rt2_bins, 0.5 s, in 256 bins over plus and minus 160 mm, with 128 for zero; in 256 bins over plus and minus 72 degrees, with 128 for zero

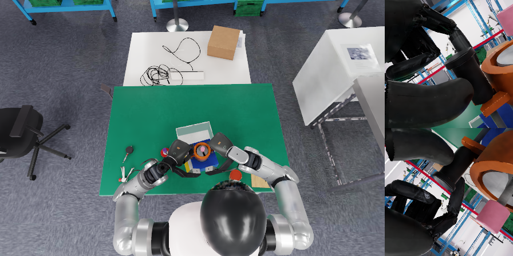R 381 -48 329, 43 6 -90, 60 73 33, 17, tips 35 138 95, 45 136 144, 30 99 79, 7 105 80, -18 110 73. L 351 67 328, 33 -13 -93, -84 41 -36, 16, tips 72 -132 83, 90 -128 135, 48 -91 76, 27 -99 79, 11 -103 74. Camera 51 53 1287, 42 0 -91, -4 -100 -2

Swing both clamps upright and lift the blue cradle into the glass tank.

0 197 135 126 128 129 124 254 128 128 128 128 128 128 128 128 128 128 128 128 128 128 128 200 137 126 127 129 125 255 128 128 128 128 128 128 128 128 128 128 128 128 128 128 128
